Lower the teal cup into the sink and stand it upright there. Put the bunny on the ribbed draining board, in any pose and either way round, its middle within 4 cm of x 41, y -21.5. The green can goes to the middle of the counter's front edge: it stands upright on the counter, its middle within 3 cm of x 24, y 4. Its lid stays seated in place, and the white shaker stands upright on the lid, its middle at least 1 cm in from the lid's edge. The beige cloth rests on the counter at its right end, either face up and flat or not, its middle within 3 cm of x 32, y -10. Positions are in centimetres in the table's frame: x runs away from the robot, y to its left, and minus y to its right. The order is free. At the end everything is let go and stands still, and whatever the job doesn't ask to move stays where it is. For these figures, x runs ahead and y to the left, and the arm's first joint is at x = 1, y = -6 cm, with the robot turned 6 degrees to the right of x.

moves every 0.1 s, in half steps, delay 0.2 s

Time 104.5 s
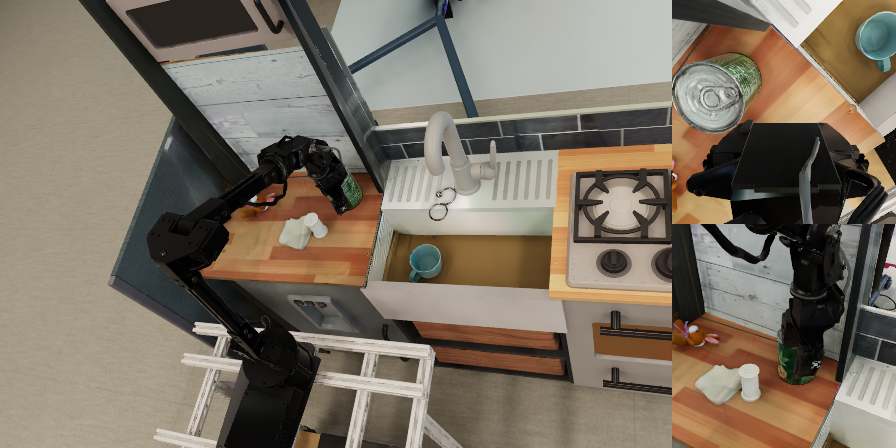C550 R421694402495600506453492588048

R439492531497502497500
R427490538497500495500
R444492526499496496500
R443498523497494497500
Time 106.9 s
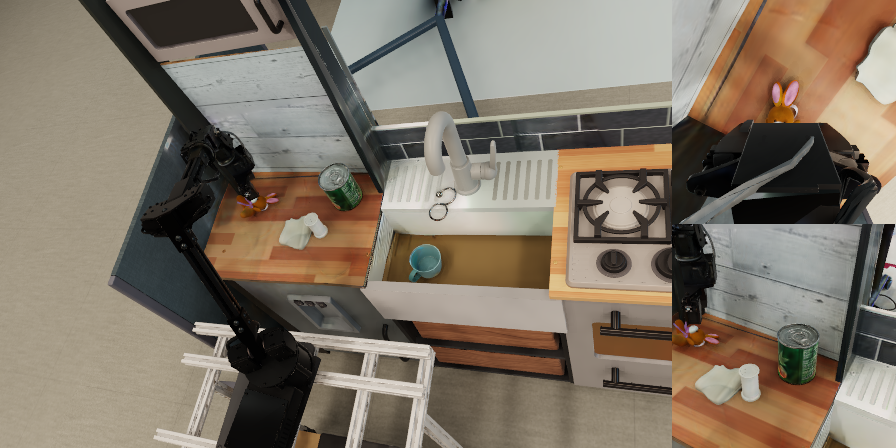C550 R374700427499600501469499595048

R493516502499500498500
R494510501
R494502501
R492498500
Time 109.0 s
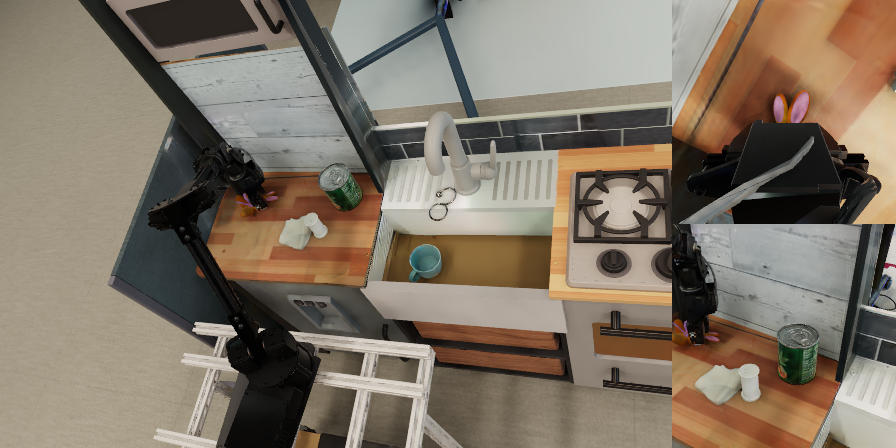C550 R372713429500600502469498595030

R500502498498500500487
R500500498500500500488
R500500498500500500490
R500500498500500500494
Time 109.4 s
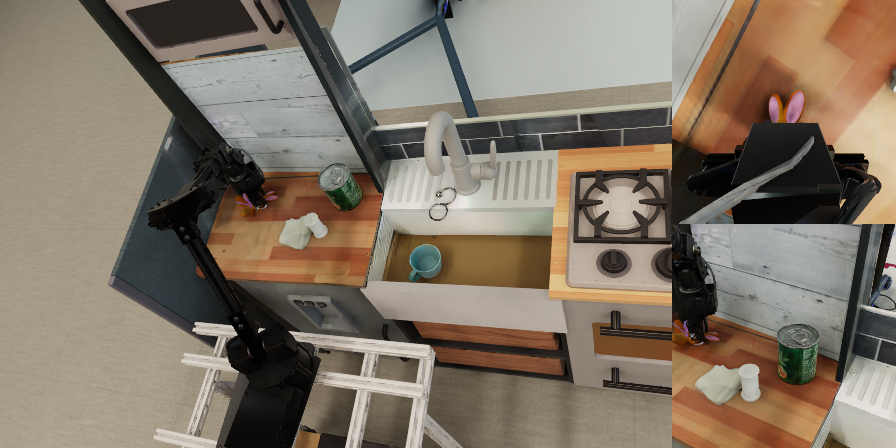C550 R372713428500600501469499595018

R500498502500500500494
R498454500500500500494
R500408502500500500504
R501434502
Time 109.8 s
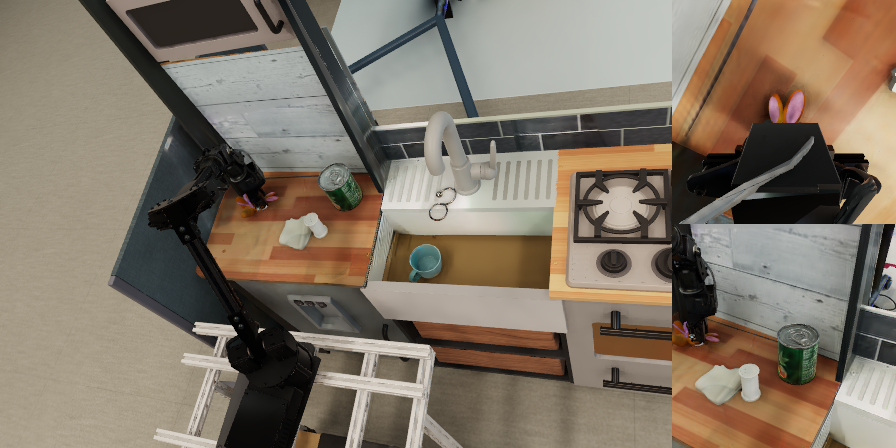C550 R372713427501600498470502595018

R498462510508500502500
R501490504
R500496502
hold
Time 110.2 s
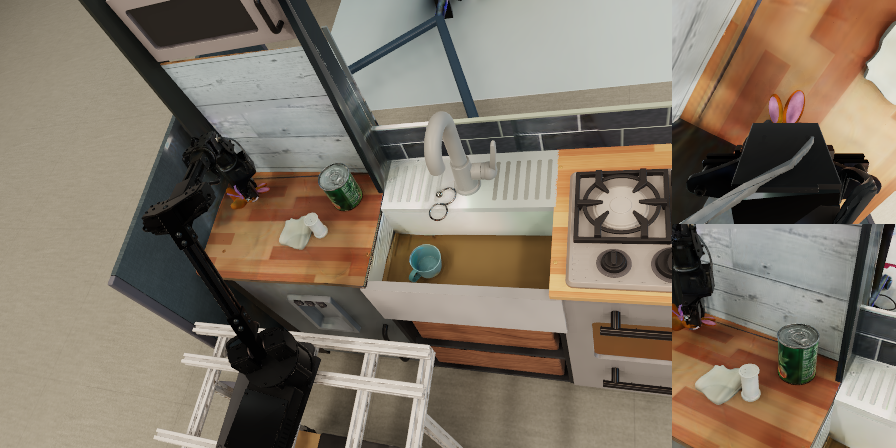C550 R372704427501600500470500595018

hold
R501496502
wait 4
R507454498500496500500
R510410494500490500500
R539408485504488501500
R568416475506488501500
R579452470504492501500
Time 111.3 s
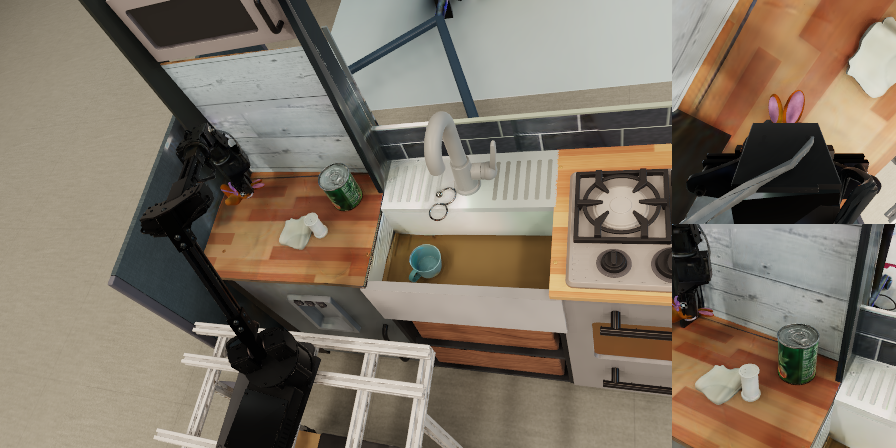C550 R373692425501600499462502593018

R584488467502498500500
R583502464500498500500
R552500480
R554502480502500500500
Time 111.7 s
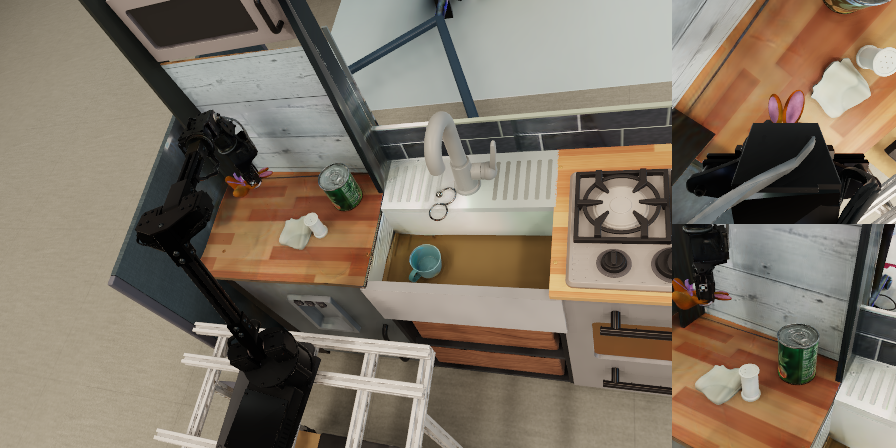C550 R387686419501600499455502589018

R562508474502494500500
R576512465500496500500
R555506478
R555504478500502500500
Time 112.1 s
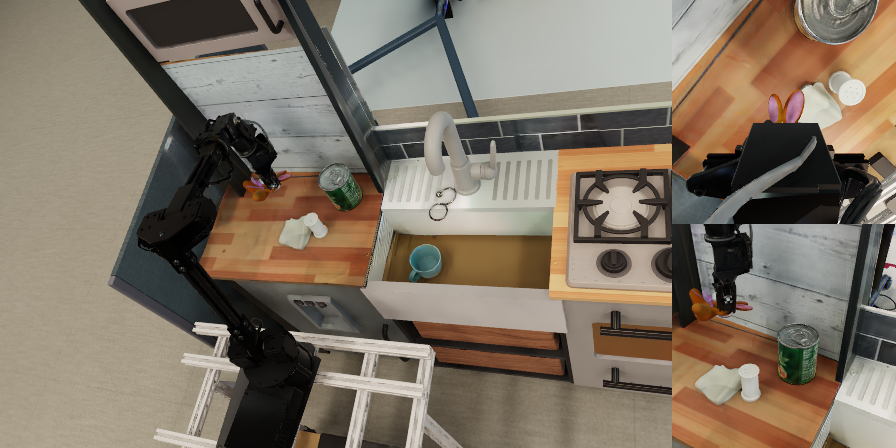C550 R397687414501600499450501587018

R564508472500496500500
R576510465500498500500
R553506476
R554506474502502500500
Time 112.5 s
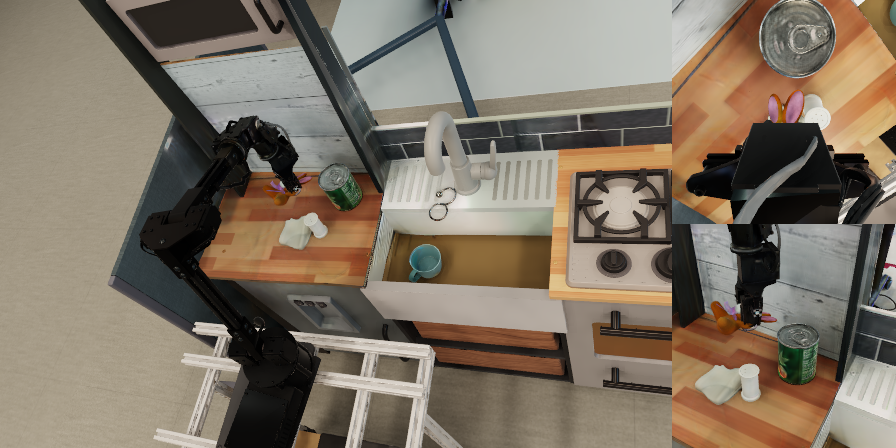C550 R408689410501600499446502584018

R563510470502496500500
R575510462500498500500
R553506476
R551508475502502500500
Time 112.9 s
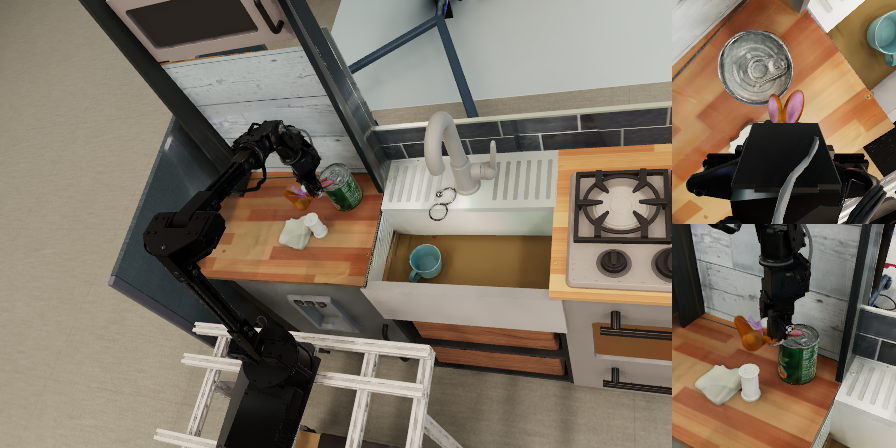C550 R418690405501600499442501582018

R563510470502494500500
R573510462500498500500
R552508471
R553512476500502500500
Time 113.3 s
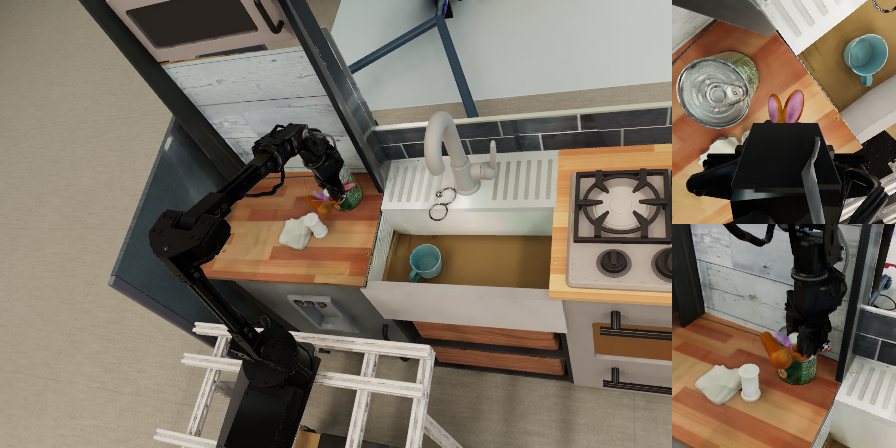C550 R429691401501600500438501579018

R564516474500494500500
R577516471500496500500
R552512480
R550518504500502500500
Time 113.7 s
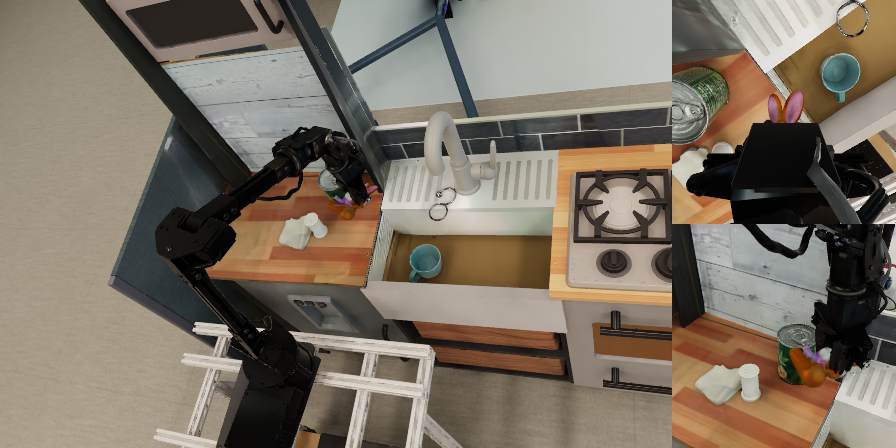C550 R439692396501600500434501576018

R557524526502496500500
R563532529500494500500
R546536538500496502500
R531538553500496502500
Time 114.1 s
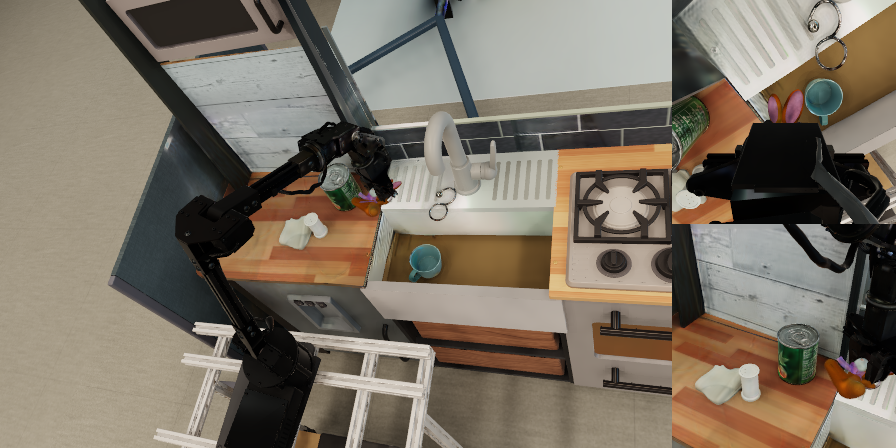C550 R449695400502600501432501573017

R520538562499494504500
R510528537497494503500
R506536528498494501500
R501542529500494502500
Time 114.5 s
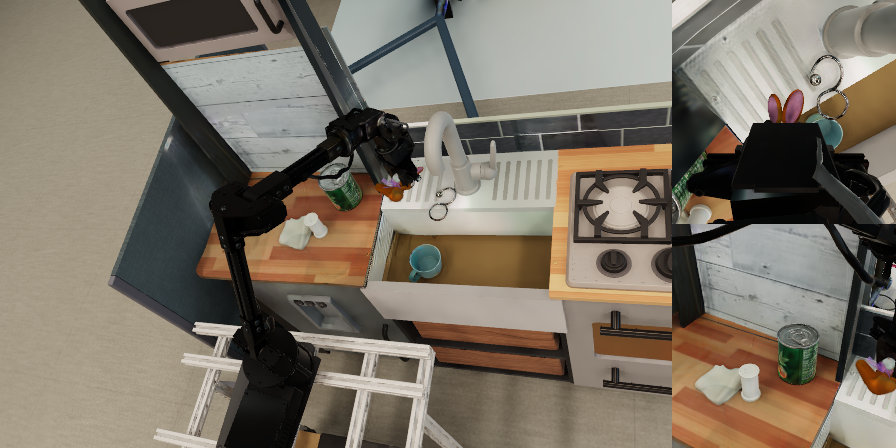C550 R456700409503600500431501572017

R503542530501494502500
R502538525501494502500
R503530523
R502522517
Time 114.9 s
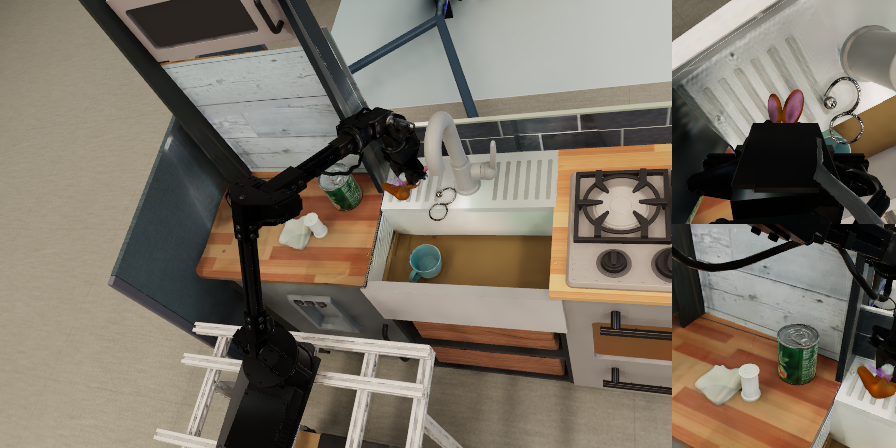C550 R457707413502600499428502569017

R500520510
R499520506
R497520503
R498520501
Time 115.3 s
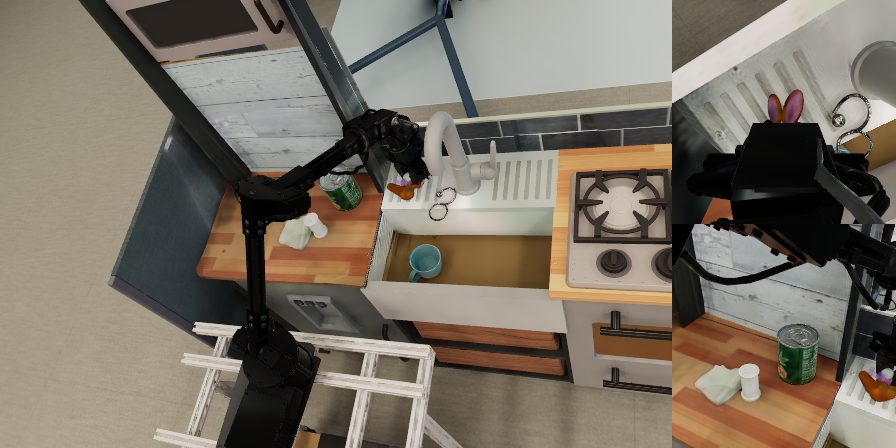C550 R458710415502600499427502569017

R498520501
R498520501
R496514501500500502527
R496510501500500502527
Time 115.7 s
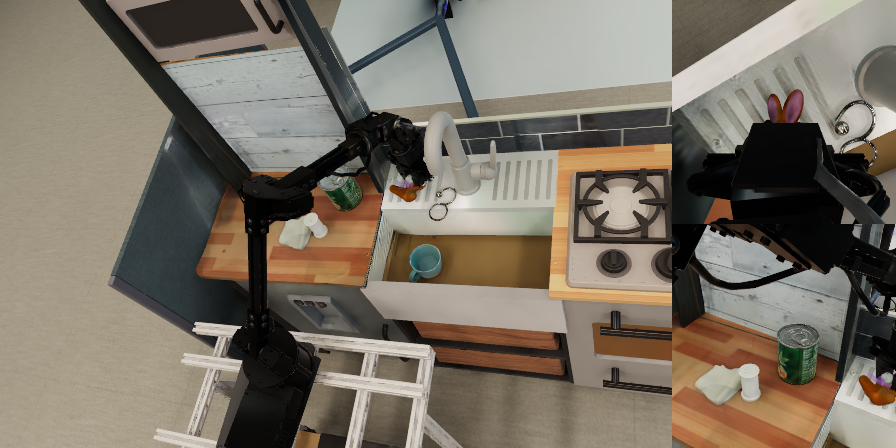C550 R458713415502600500427502569017

R496506501502500500517
R496506501
R497502503
hold
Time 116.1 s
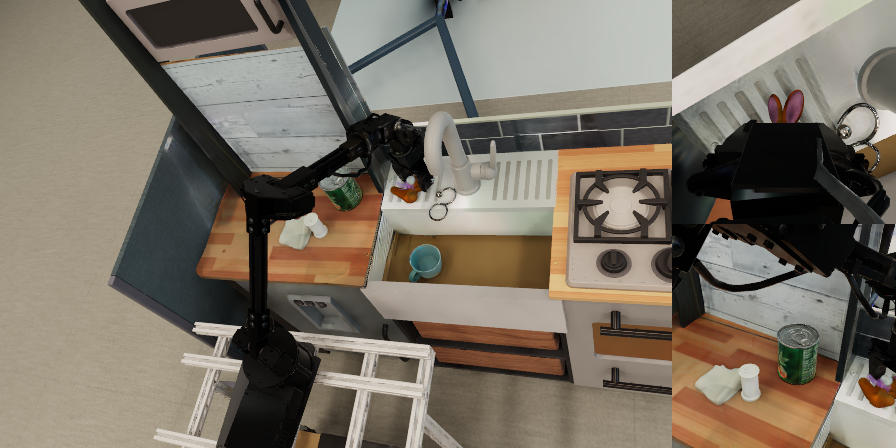C550 R458713416503600500427502568043

R498504501
hold
hold
hold
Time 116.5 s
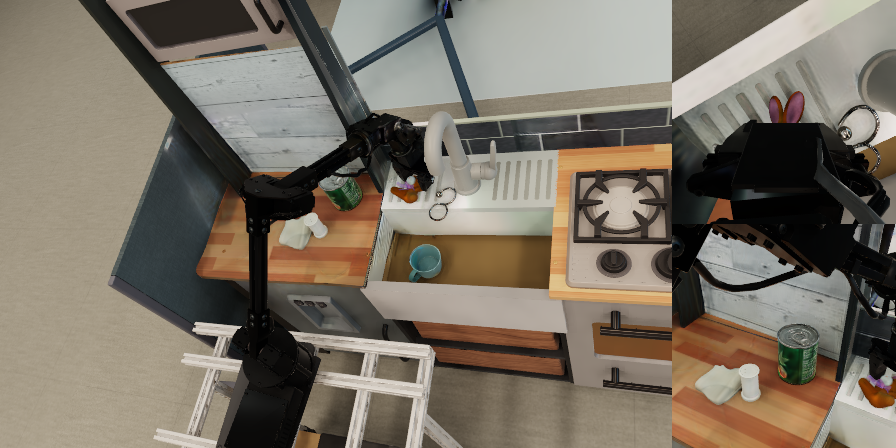C550 R458713416503600501427502568043

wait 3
R499452498
R500402498
R486402466500486500494
R476408437505474497494
R464436426502478499489
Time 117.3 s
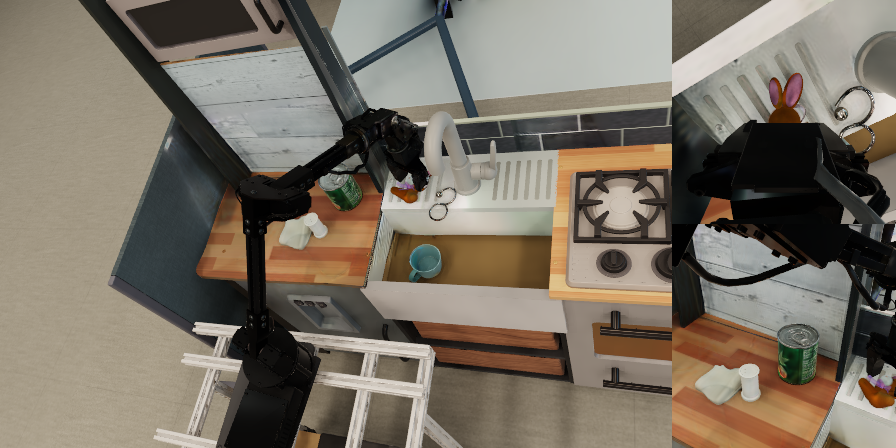C550 R456703414501600499424502565041

R463456438503484497492
R462464444503484497495
R476476463500490498500
R464482485501490496500
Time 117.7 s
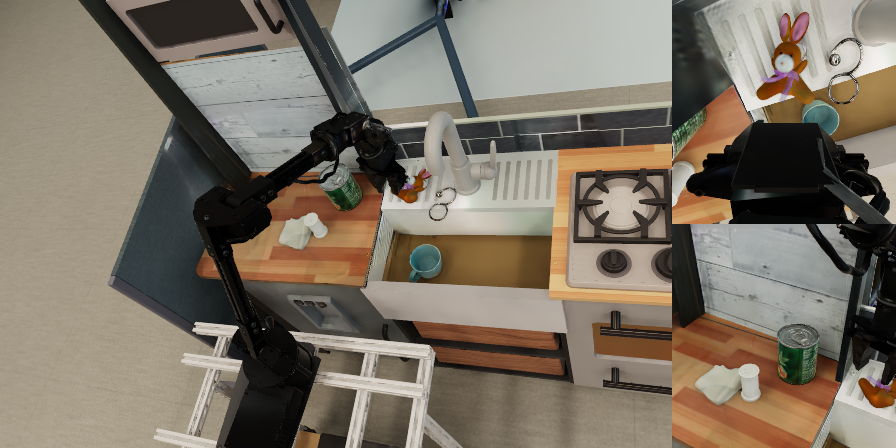C550 R447695401500600499414501552031

R443488497500484498500
R428488499500480498500
R450488504500484498500
R451488515500484498500
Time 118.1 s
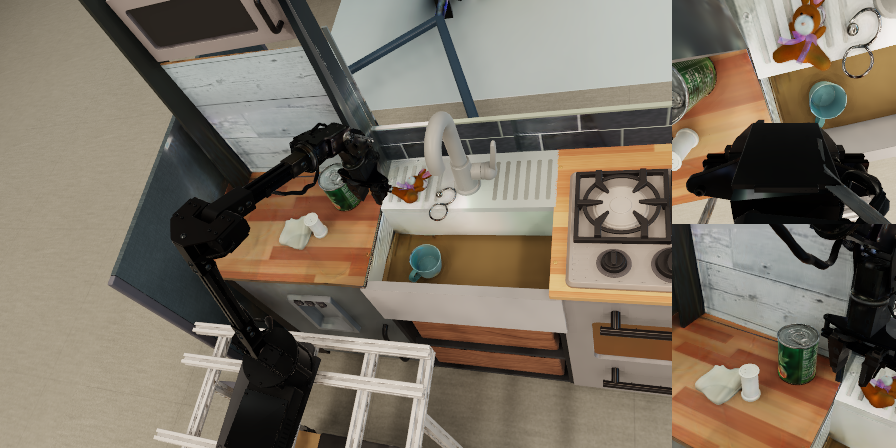C550 R438693398500600499411500545031

R445490524500484498500
R429490530500478498500
R449490523500484498500
R457482533500484498500
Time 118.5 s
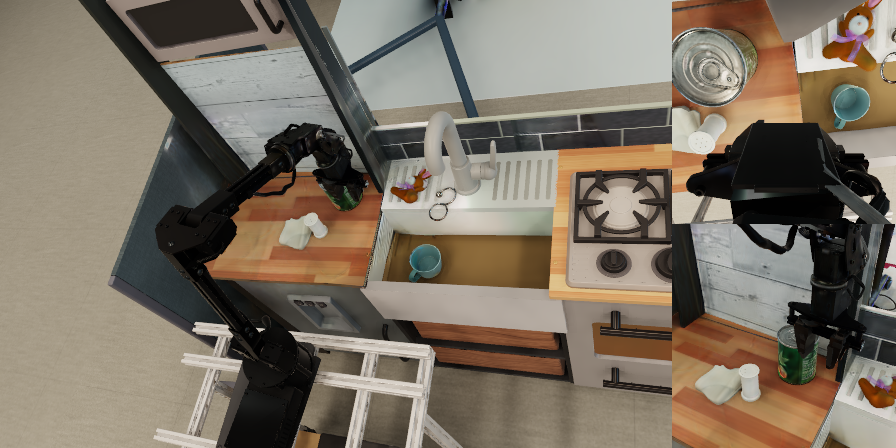C550 R428691403501600500406500534031

R459476544500484500500
R459476550500482498500
R468482540500484498500
R477504529498490500500
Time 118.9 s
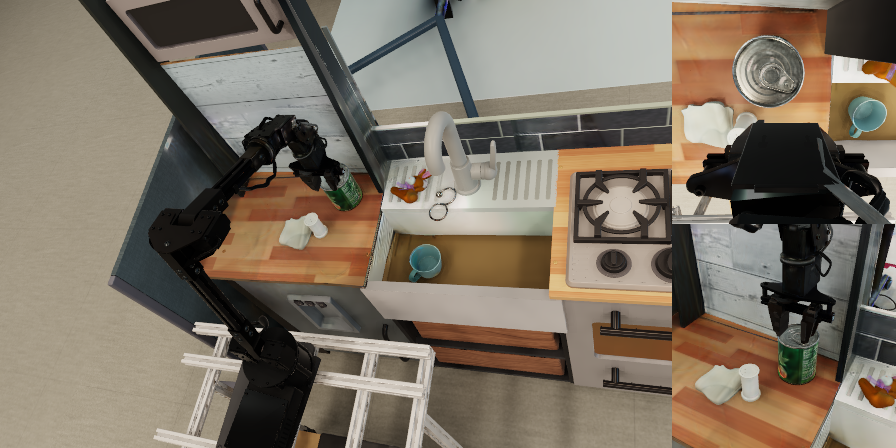C550 R419687410501600502403501524031

R484514523498494500500
R490518518
R494514517499496498500
R496512516
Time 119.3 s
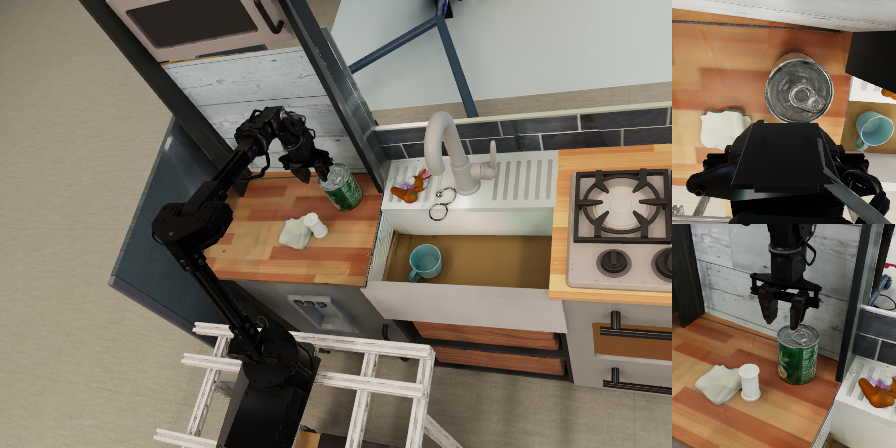C550 R416689414501600500402501519031

R494510515
R495508513502498499500
R497506514
R497508512
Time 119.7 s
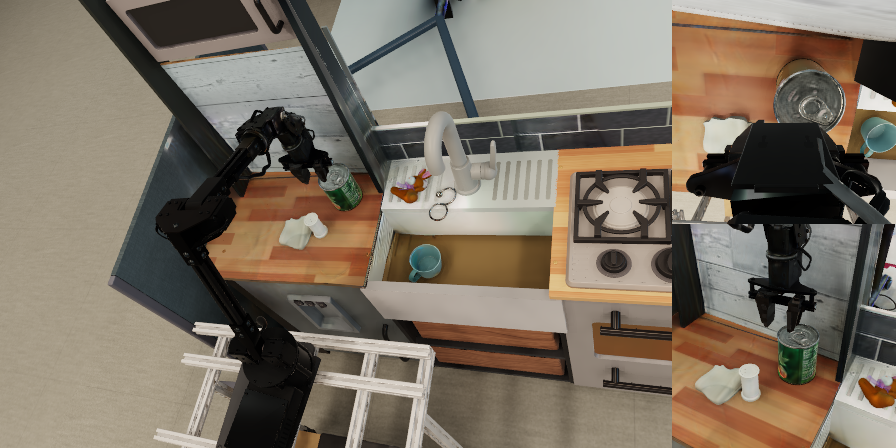C550 R414691416501600500401501517031

R498504510
R501500506
R503498505
R503496505
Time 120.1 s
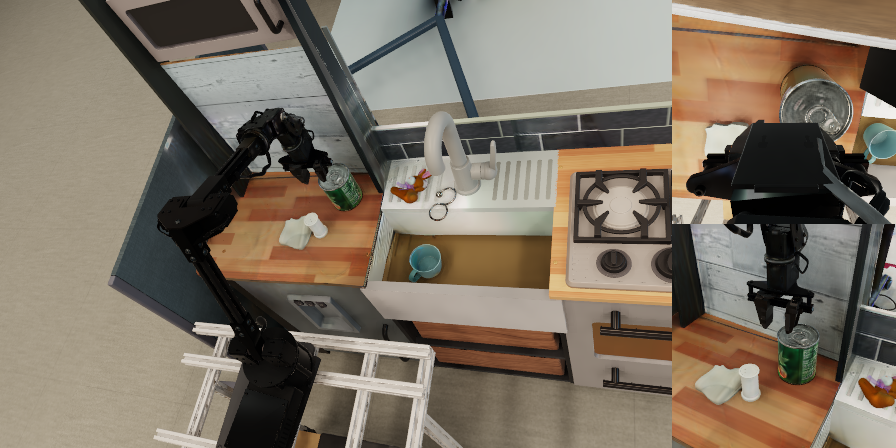C550 R413693418501600500401501516031

R503496505
R503496505
hold
hold
hold
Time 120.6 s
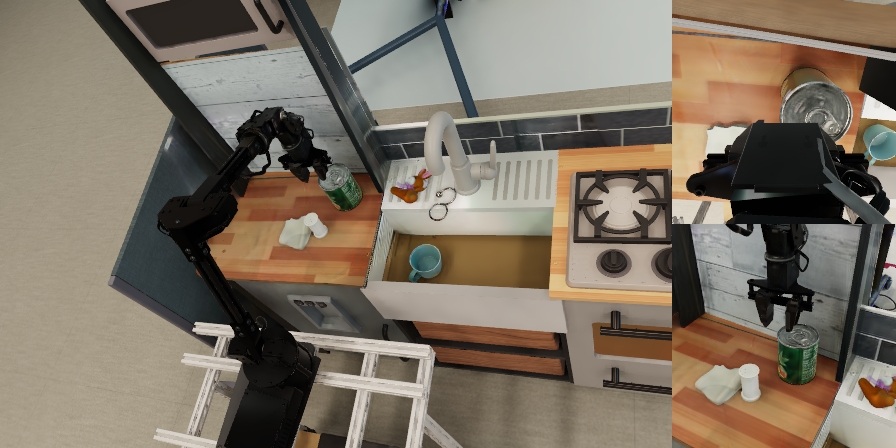C550 R413692418501600501401501517031

hold
R501506496498488500500
R499510494498480500500
R499508496500486500500
R499512494500486500500
R500516492500478500500
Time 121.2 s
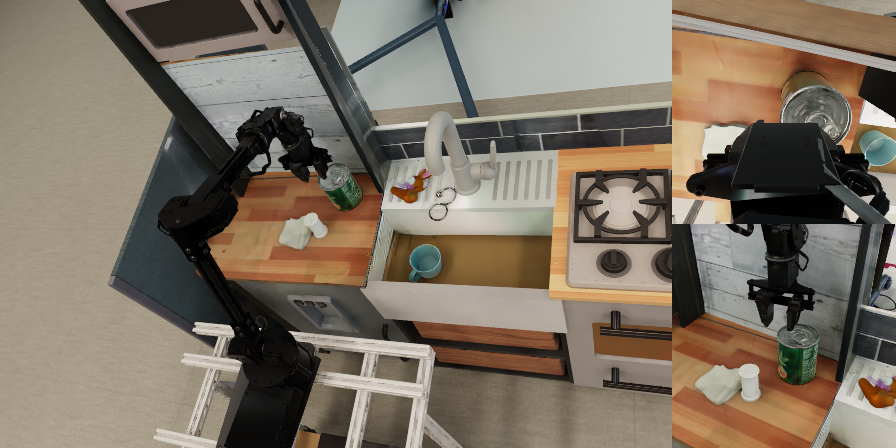C550 R414692419501600503400501509031

R498512491498484501500
R499510494
R499516494
R499516494
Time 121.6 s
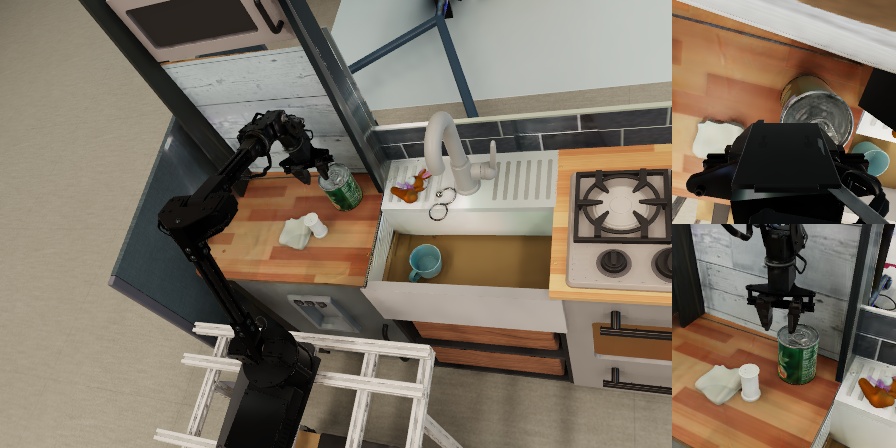C550 R414694419501600503400501500031

R501518494
R501518496
R499518494
R502518492
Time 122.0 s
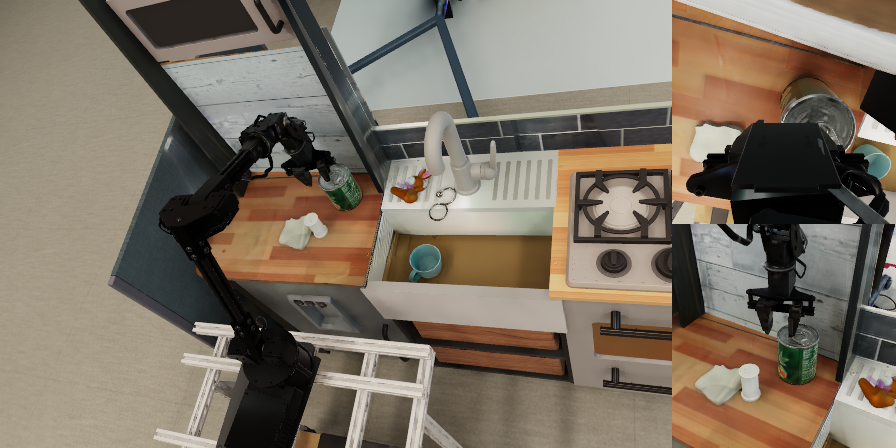C550 R414696419501600503400501500031

R501520494
R500500500500500500500
R500500500
hold
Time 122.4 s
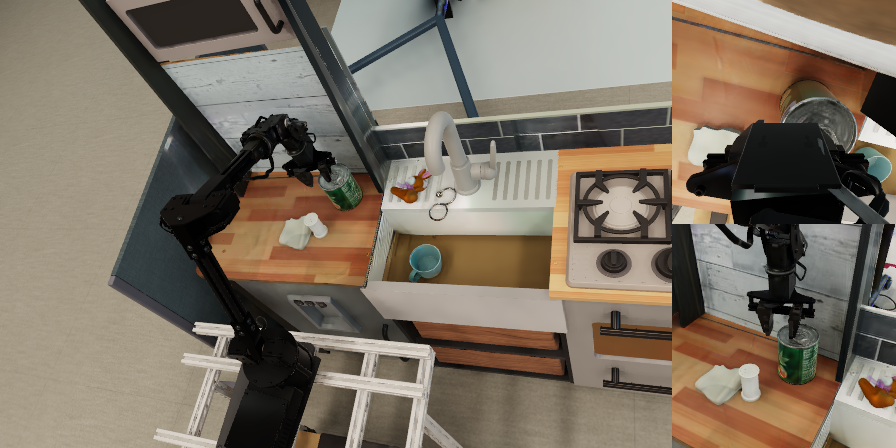C550 R414697419502600504400502500030

R501506496
R499510496
R499512496
R501510496500500500469
R500506498500500500469
R499508498498500501483
R499510496498498501495
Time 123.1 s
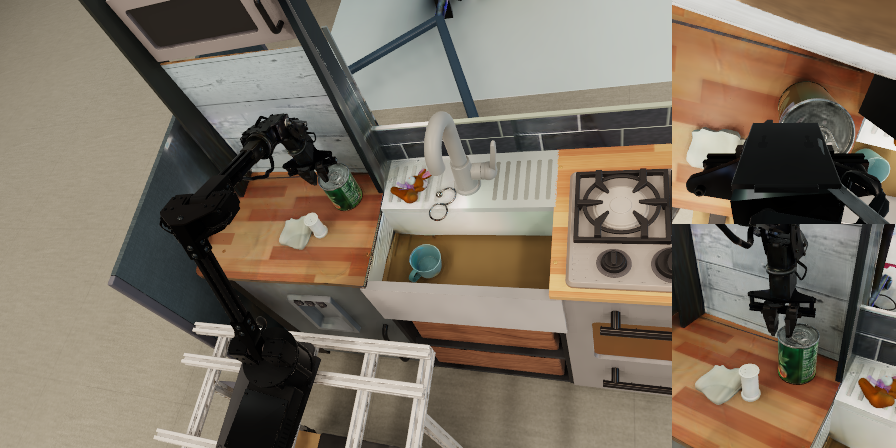C550 R414696420502600506400502500005

R499508496498500501495
R499506496498500501495
R499494496
R499486496
R499488498
R499490498
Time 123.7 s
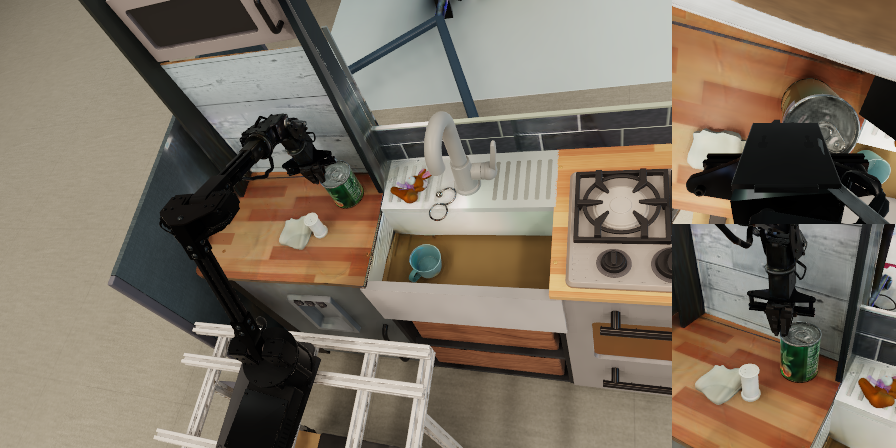C550 R414696420502600505400502500005

R500490500
R500490500
R498490500
R500490500
R500492502
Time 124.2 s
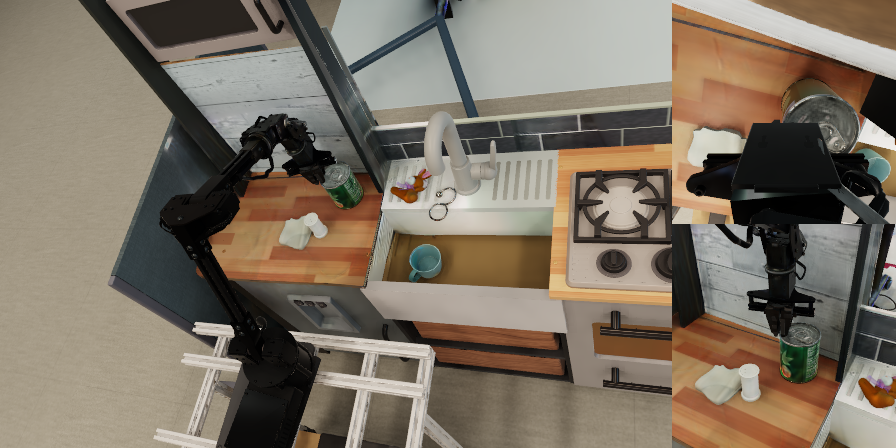C550 R414696419502600504400502500005

R500494502
R500496502
hold
hold
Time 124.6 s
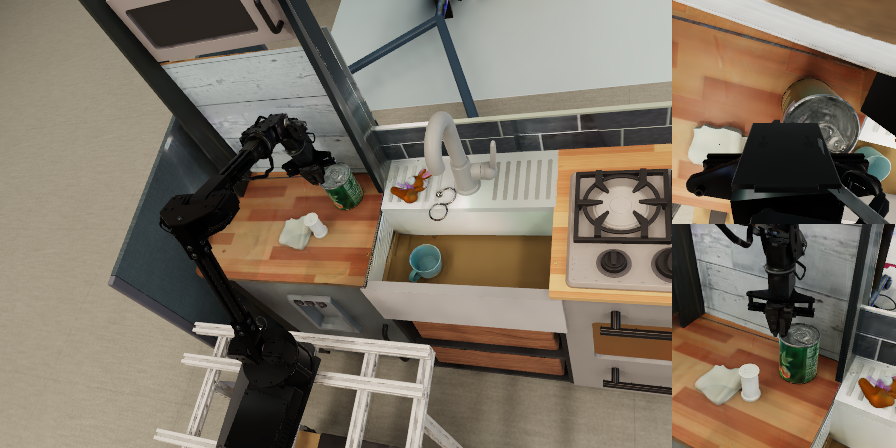C550 R413696419501600503400502500005

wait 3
R503500470
R506498440
R507504430
R509500430
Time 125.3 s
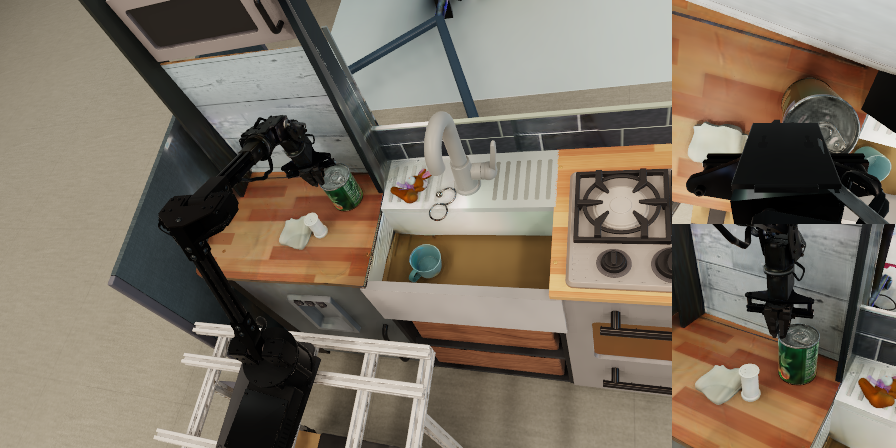C550 R413696415501600503400501498005

R509498428
R508500432
R495502433
R483498434
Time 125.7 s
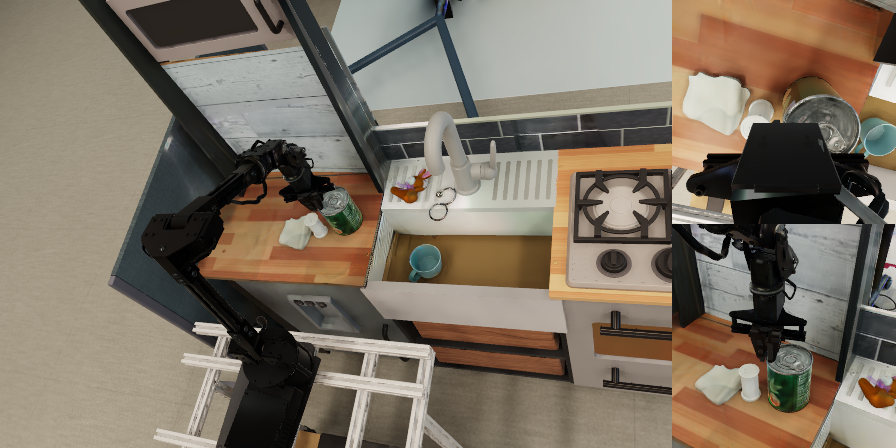C550 R413697401500600502400500498005

R480502440
R464502452
R449498457
R451500464
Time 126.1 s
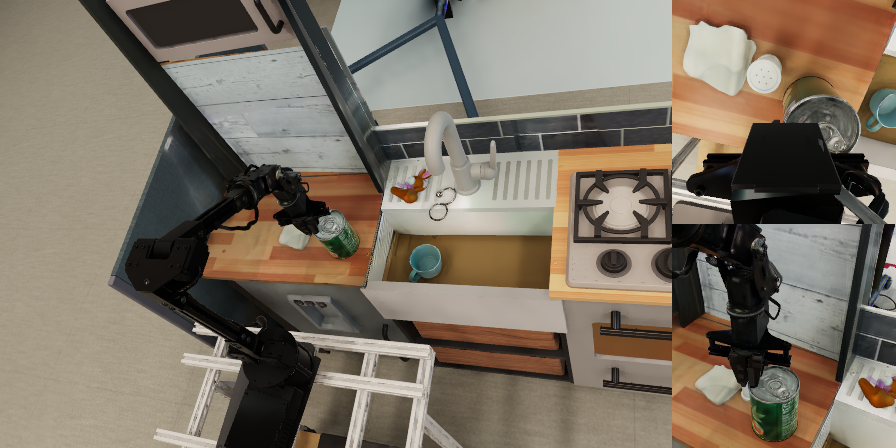C550 R410697389500600502400500501005

R443500480503492497495
R431500490503494497495
R436500491500492498495
R437500504502490499495
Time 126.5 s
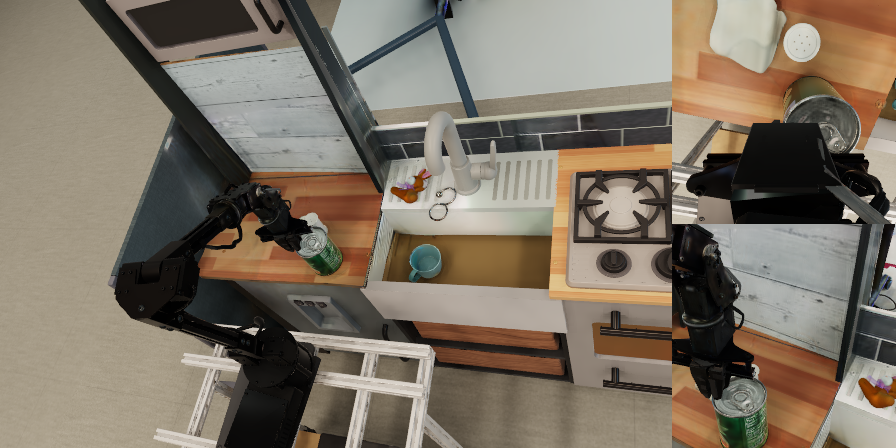C550 R398697384500600502400500504005

R435500513502492499495
R439500514502490499495
R461500509502492499495
R468498515502494499495
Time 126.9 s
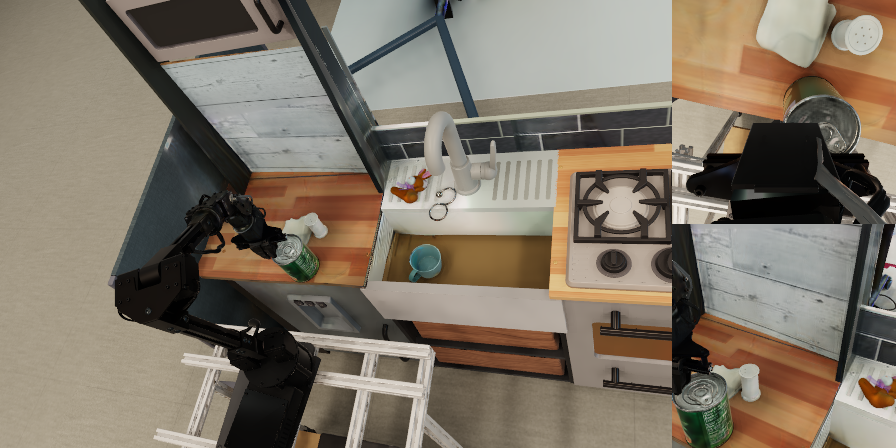C550 R387697383500600501400500501005

R469498517
R469498519504494499495
R474498514504496499495
R479498511
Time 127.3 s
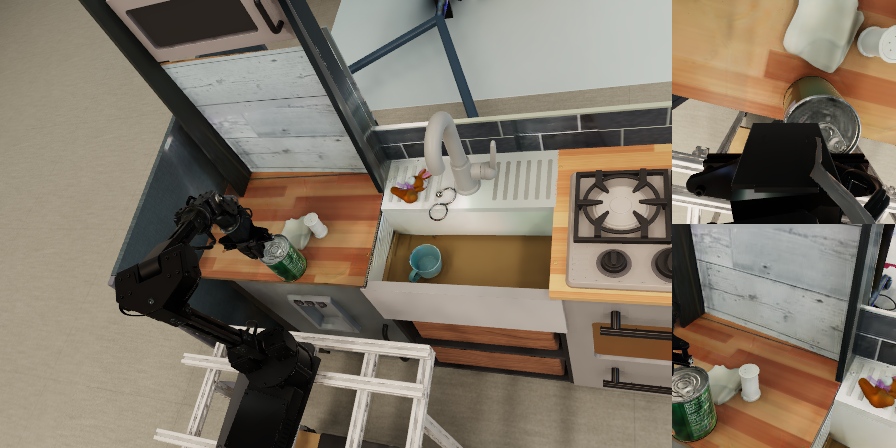C550 R382697385500600501400500500005

R480498514504496499495
R483498512
R483498512
R481498512
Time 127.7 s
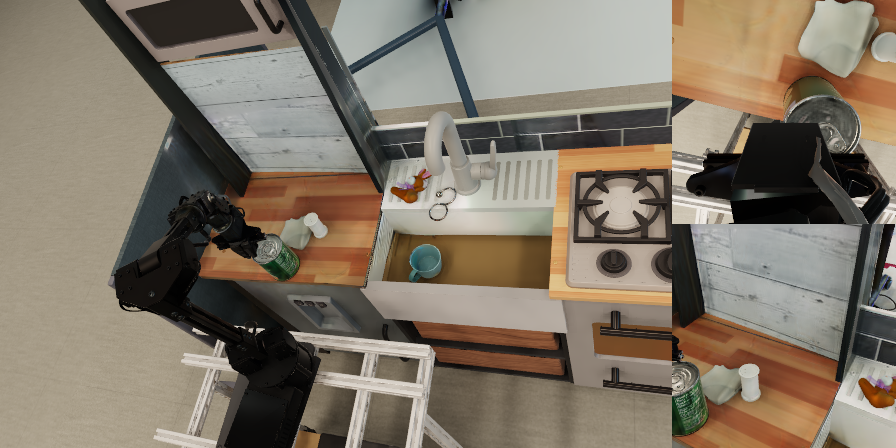C550 R378697386500600501400500500005

R487498511
R492498508504498499517
R496498507504498499517
R496498507504496499513
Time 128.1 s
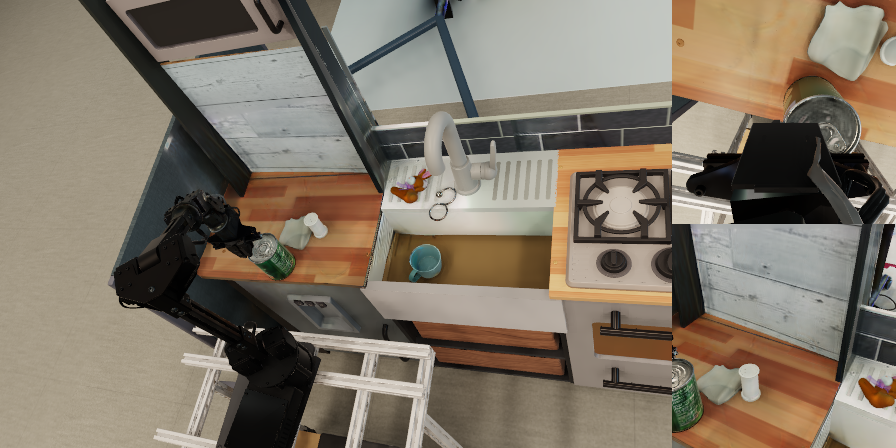C550 R376697387501600501400501500008

R498498508
R498498508
R501498506
hold
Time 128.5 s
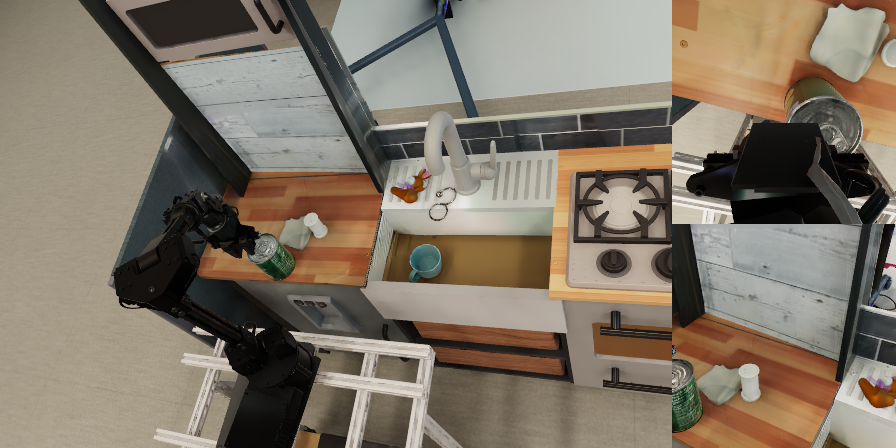C550 R376696388500600502400500499021

hold
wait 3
R500470498
R499440498
R524446512501502502529
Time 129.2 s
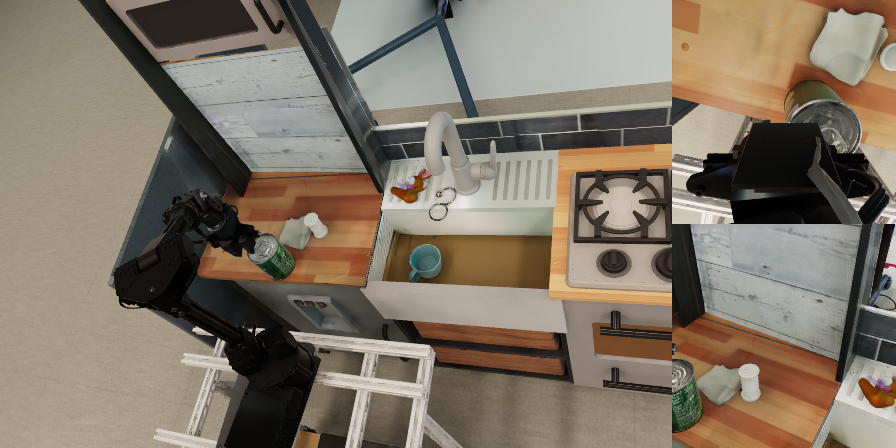C550 R376695388501600501400501499021

R552464525501504502529
R562480523498508500517
R568488527498512500500
R572496527498510501500
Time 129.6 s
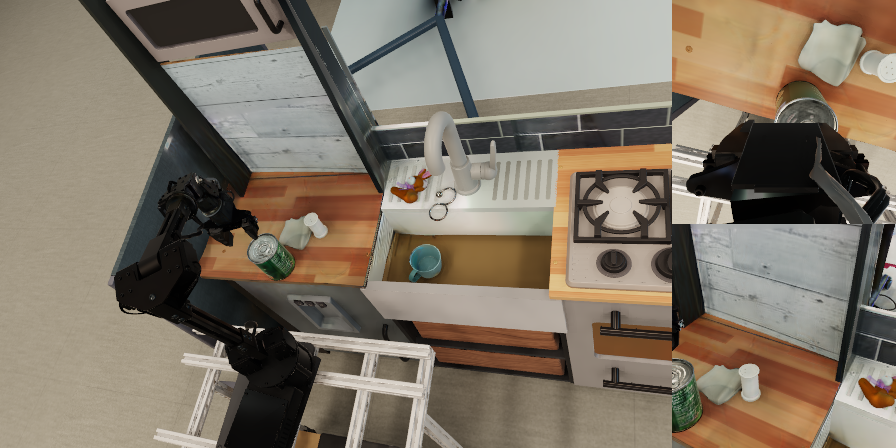C550 R381687391501600502400501498048

R572500525498512501500
R573514524496514501500
R569524523496512501500
R563526521498510501500
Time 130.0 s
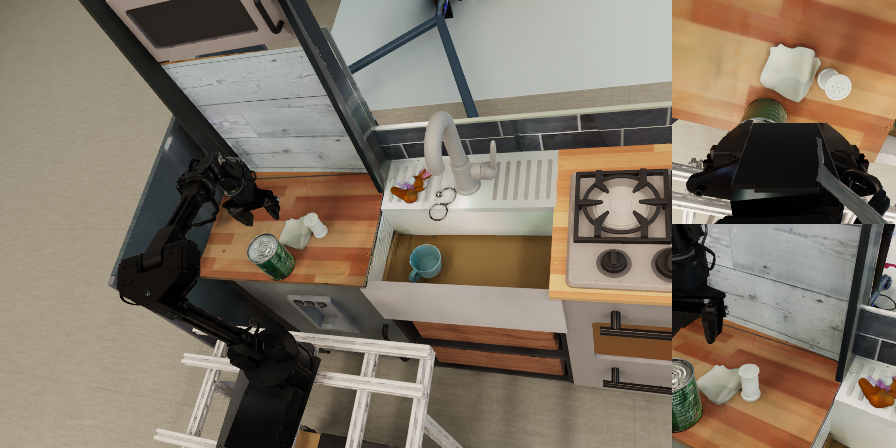C550 R395687398502600502400501502048

R540518514498508501500
R525524506498508501500
R516530504
R512532501
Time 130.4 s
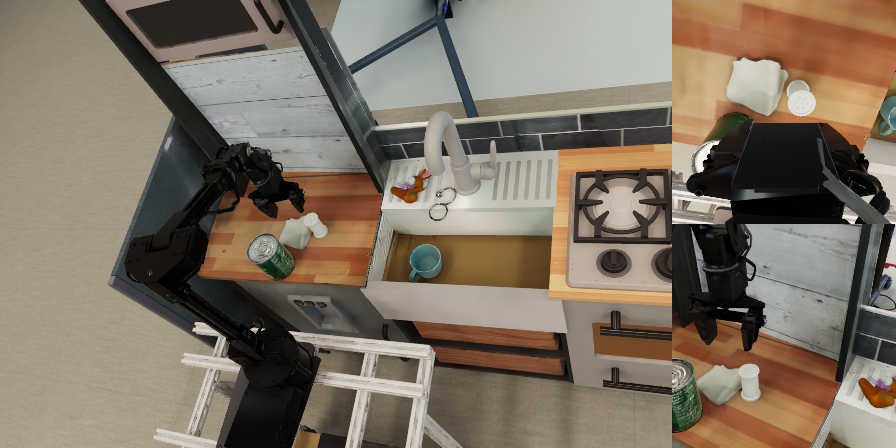C550 R402690401502600502400502505048

R513526499
R511522496497504503500
R509520496497506503500
R507520496
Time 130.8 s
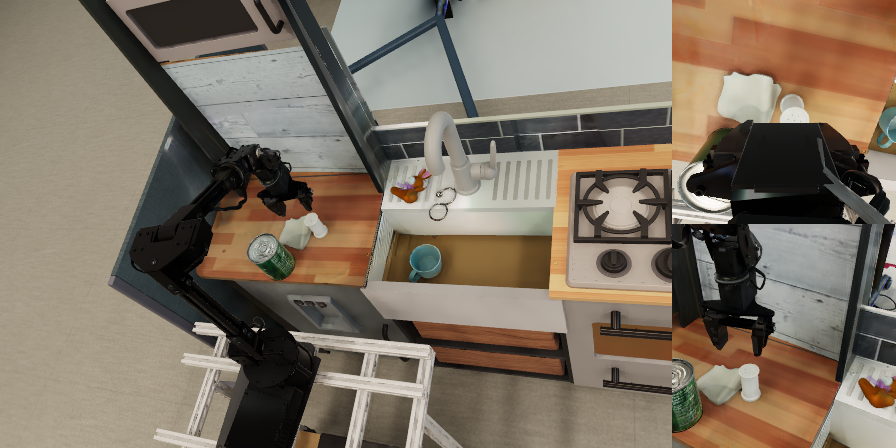C550 R404694403502600504400502505048

R506520493
R506518493
R507514496
R506510493
